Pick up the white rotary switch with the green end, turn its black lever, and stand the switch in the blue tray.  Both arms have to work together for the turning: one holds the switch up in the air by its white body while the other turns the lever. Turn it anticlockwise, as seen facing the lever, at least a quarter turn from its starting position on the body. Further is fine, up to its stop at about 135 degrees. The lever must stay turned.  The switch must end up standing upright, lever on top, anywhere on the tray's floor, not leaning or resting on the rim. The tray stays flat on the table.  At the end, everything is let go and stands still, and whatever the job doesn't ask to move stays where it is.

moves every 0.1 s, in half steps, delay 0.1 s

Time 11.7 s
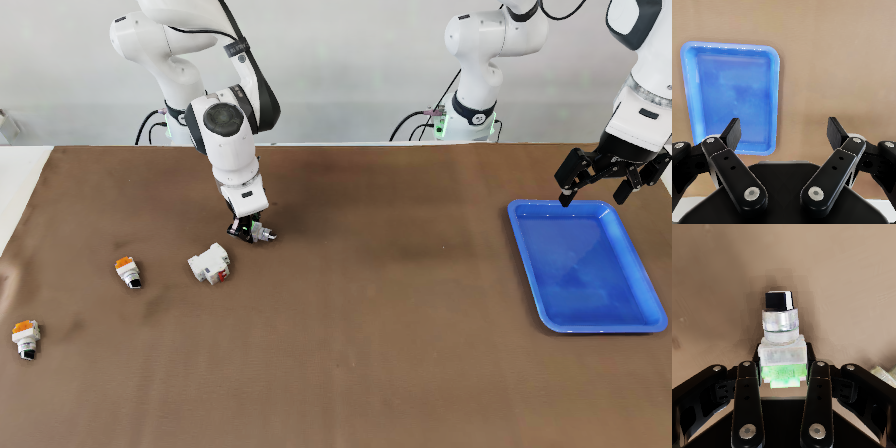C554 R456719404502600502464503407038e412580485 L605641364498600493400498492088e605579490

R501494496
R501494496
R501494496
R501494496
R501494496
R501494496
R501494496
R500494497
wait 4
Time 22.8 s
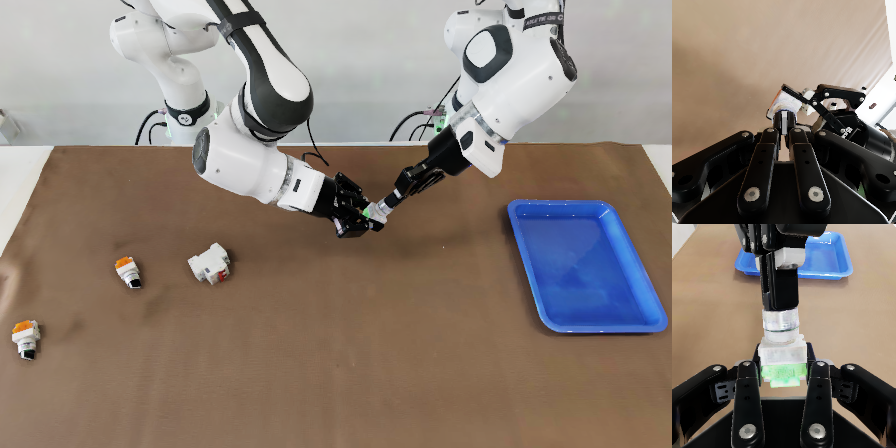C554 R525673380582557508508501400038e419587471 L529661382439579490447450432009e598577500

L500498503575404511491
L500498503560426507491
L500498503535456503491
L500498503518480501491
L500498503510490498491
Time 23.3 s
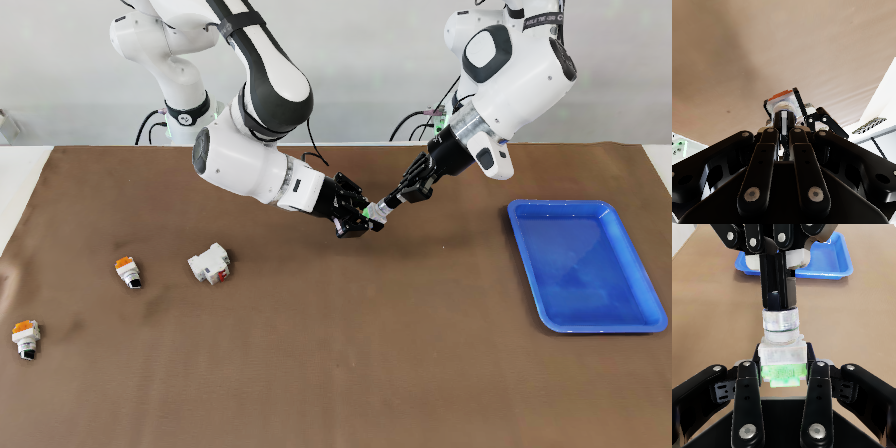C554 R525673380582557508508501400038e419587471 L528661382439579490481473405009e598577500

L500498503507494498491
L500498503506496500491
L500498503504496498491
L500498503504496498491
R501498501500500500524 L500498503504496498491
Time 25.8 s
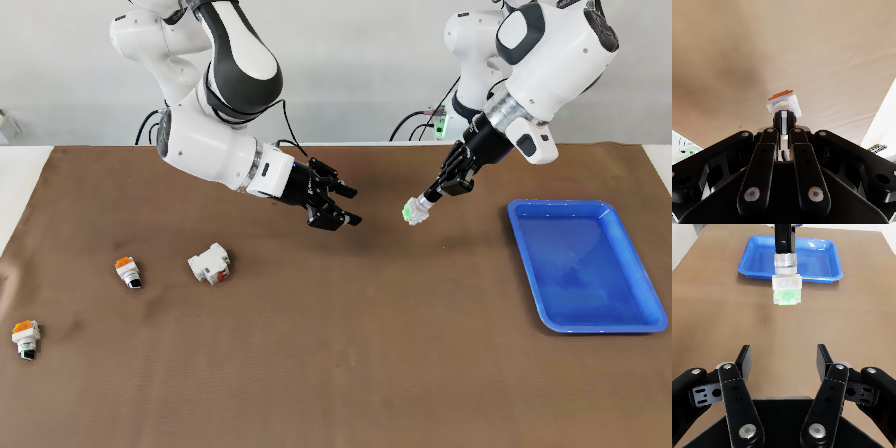C554 R512662379582556506508499400062e414583478 L550656382453588492481481404009e600576503

R449480501 L606496510505502477491
R458486501 L605498508504502479491
R470494502 L602500508505502480491
R480500501 L605504508505502480491
R486504500 L604504510505504480491
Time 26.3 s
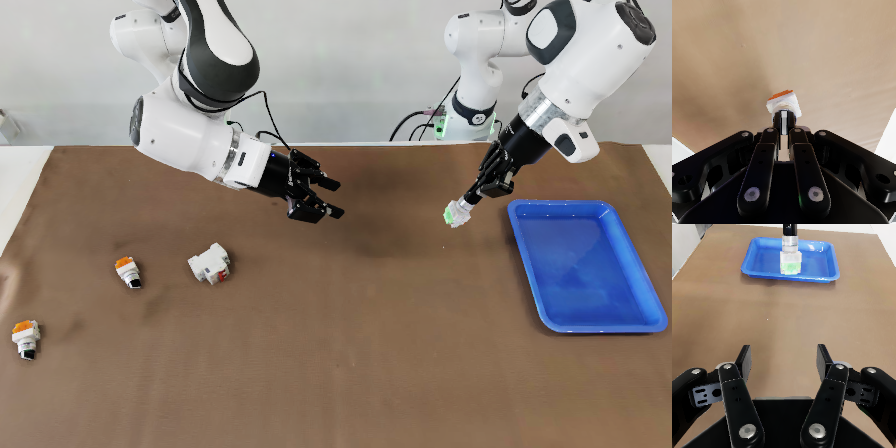C554 R506658379582556506508499400062e411581481 L568658382464593494480486403009e602576504

R489506500 L605508508504504482491
R489506500 L603510507504506482491
R489506500 L603514507504506482491
R490504499 L603520507504508482491
R493502499 L602526506505508480491
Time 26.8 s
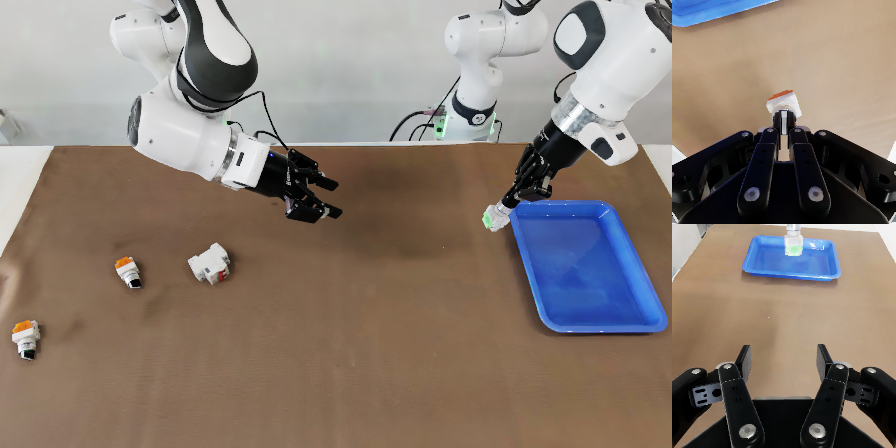C554 R505658379582557507509499400062e411581481 L586660382474596495480489403009e603576504

L602532506505508480491
L601538504505508480491
L599544503505508480491
L599546500505506480491
L596550497505506480491
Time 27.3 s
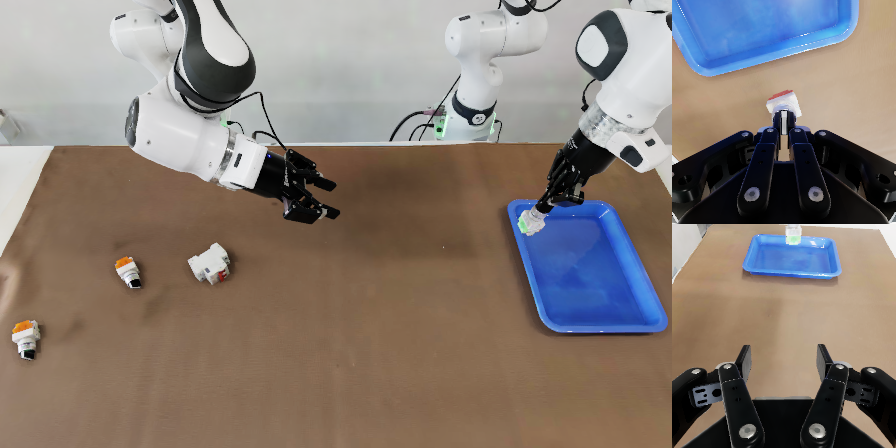C554 R505658379582557507508500400062e411581481 L604665383485599497479494402009e604576502

L596554494504506479491
L593556495504508479491
L590564495504508482491
L586568496504508484491
L585570498502506486491
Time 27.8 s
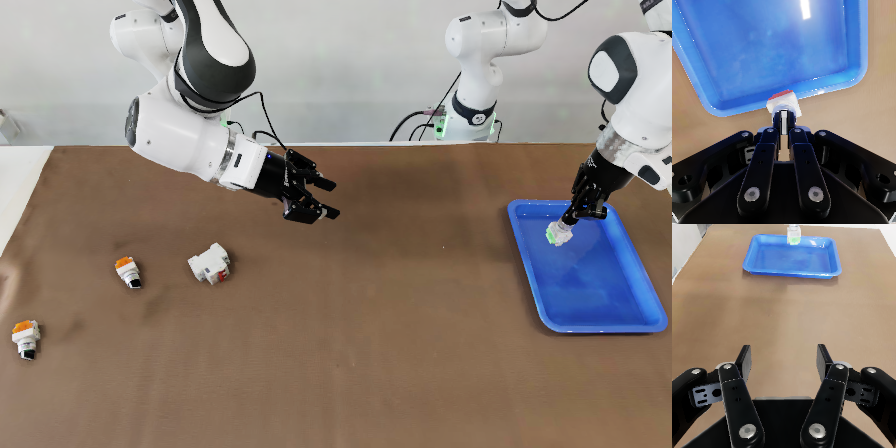C554 R504658379582557507508501400062e411581481 L619675382495600499479498402009e606577497

L576574498503506489491
L562572498503508491491
L551568499501508493491
L542558499501508496491
L537548499501508496491
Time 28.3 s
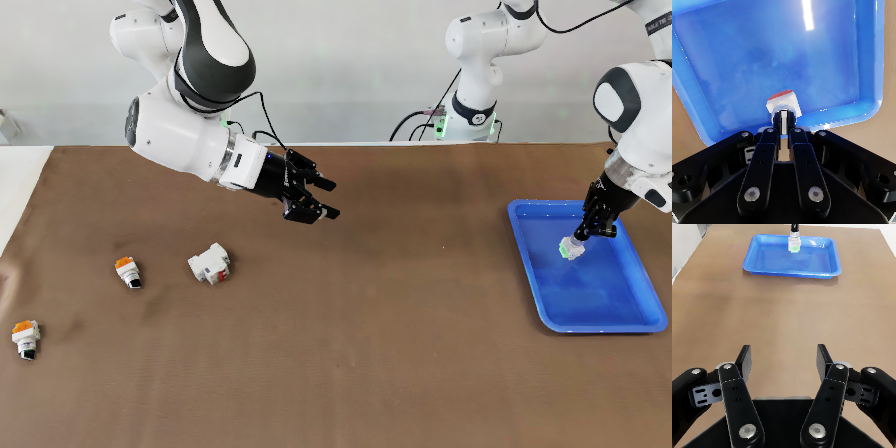C554 R504658379582557507508501400062e411581481 L629687382498600500479499402009e608578492

L530538501501508496491
L524532501501506496491
L518528501501506496491
L518528501501506496491
L518528501501508496491
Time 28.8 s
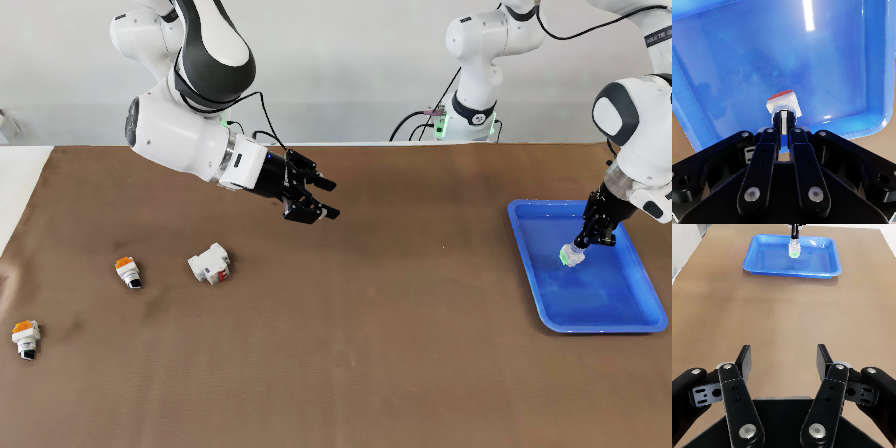C554 R504658379582557507508501400062e411581481 L631692382498600500479500402009e609579489

L518528501501508496491
L518526501501508496491
L518520501501506496491
L516514501501506496491
L516510501500506494491
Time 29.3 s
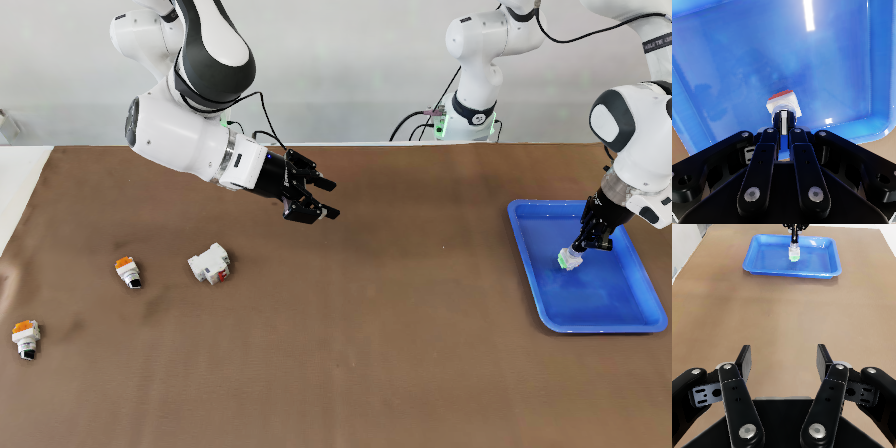C554 R504658379582557507508501400062e411581481 L631695382498600500479500402009e609580488

L516508501500506494491
L514508502501506496491
L514508502501506496491
L514506502501506496491
L514506502501506496491
L514506502501506496491
L514506502501506496491
L514506502501506496491
L514506502501506496491
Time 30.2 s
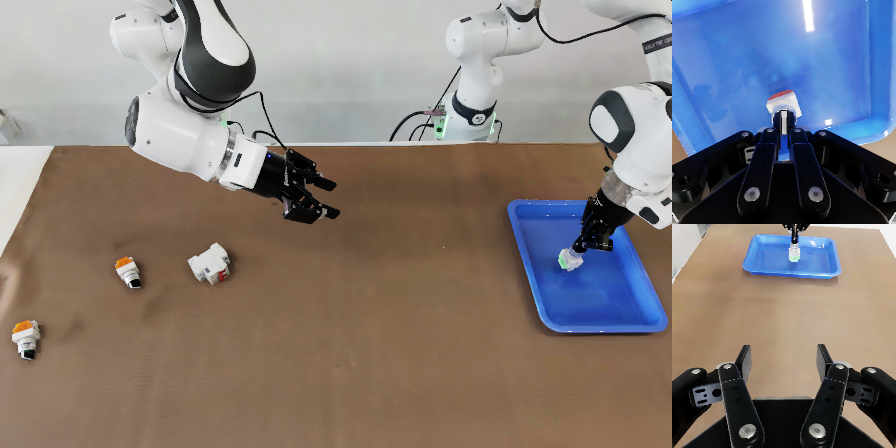C554 R505658379582557507508500400062e411581481 L632696382499600500478500402009e610580488

L509506503
L503506500
L499504499
hold
hold
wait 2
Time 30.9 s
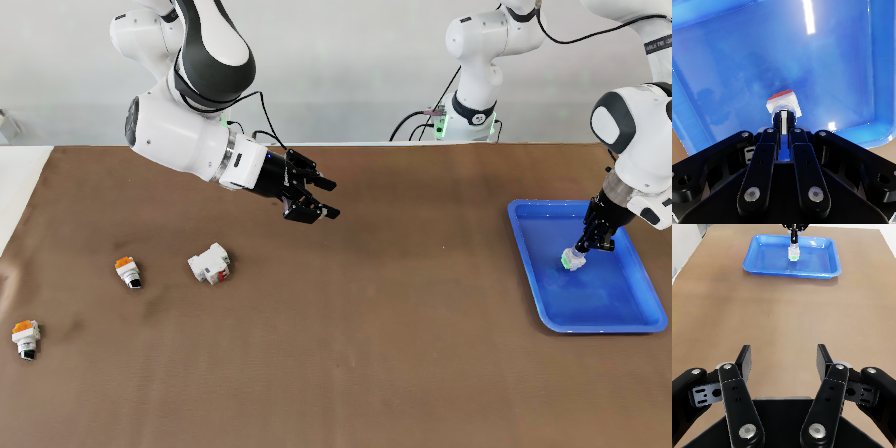C554 R505658379582557507508500400062e411581481 L633696382500600500476500403009e610580488

hold
hold
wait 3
L500506500
L500512500
L500516500
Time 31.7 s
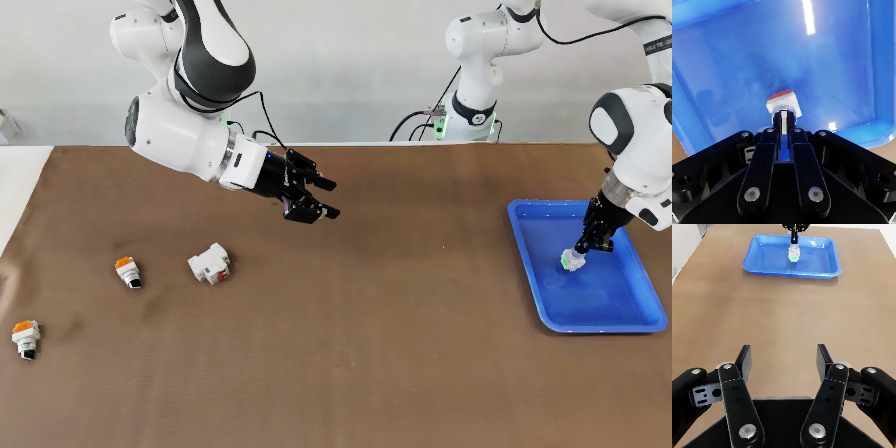C554 R505658379582557507508500400062e411581481 L633697382500600500476500403009e610580487

L500520500
L500520500
L500520500
L500520500
L500520500
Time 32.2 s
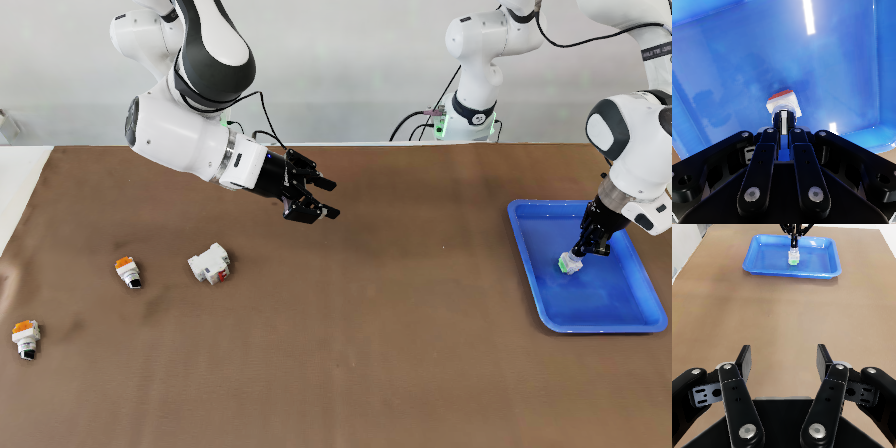C554 R505658379582557507508500400062e411581481 L633701382500600500476500403009e610581486

L499522501
L499526501
L500500500
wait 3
L500500500500500500527
L500500500500500500527
L500500500500500500527
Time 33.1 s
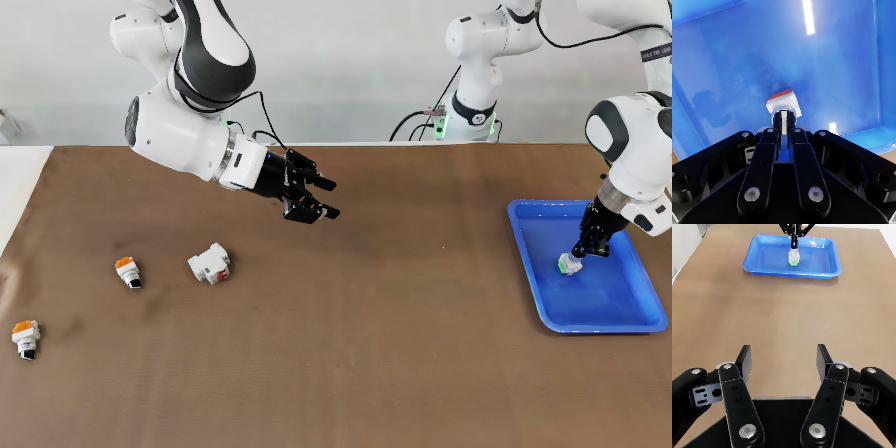C554 R505658379582557507508500400062e411581481 L633701382500600500476500403020e610581485

L500500500500500500517
L500500500500500500505
hold
hold
hold
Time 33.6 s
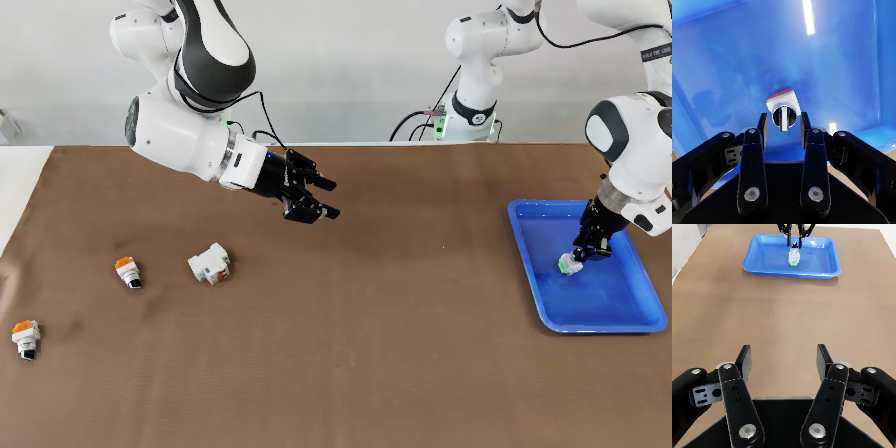C554 R505658379582557507508500400062e411581481 L633700381501600500476500403037e610581486

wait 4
L500486500
L500470500
L500436500
L499402501
L499386507
L497382511
L498414514
L498448514
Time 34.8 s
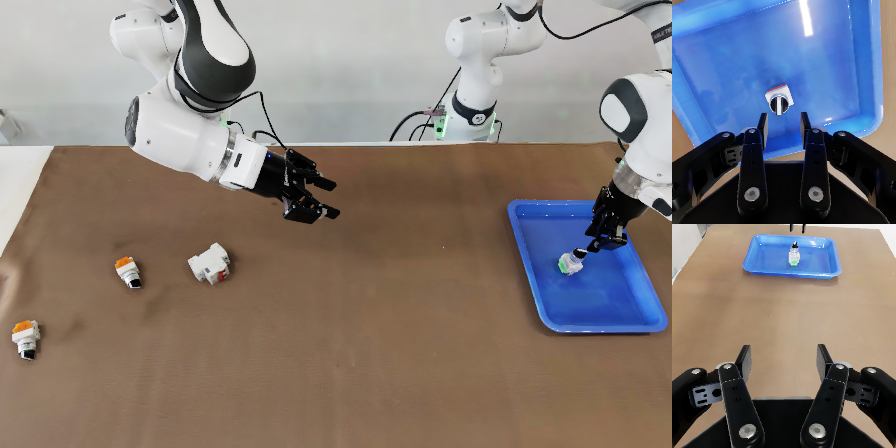C554 R505658379582557507508500400062e411581481 L633685380501600499476499403037e609579490

L496474513
L496488513
L497490509
L497490509
L497490506
